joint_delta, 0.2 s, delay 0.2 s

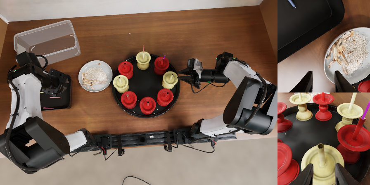R joints -22 93 49 -53 -63 -97, 271 -197 132, 28 85 -44, 95 -32 -2, 27. L joints 24 82 60 -56 10 -38, 265 341 130, 25 -9 -96, 85 -45 27, 24. Camera -8 11 812, 29 -1 -96, -7 -100 -1

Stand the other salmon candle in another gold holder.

R500500500500500500501 L589610590447486502501
